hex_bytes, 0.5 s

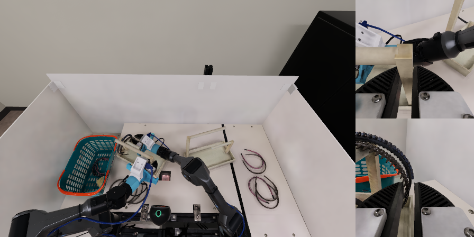R -273 826 508, -87 8 49, 47 -13 87, 14. L -125 724 304, 39 50 77, 89 1 -46, 15. Camera 923, 1 77 64, 100 -1 0

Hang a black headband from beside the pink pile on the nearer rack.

7F77FB7E8800800800D81800800800800800800FFF
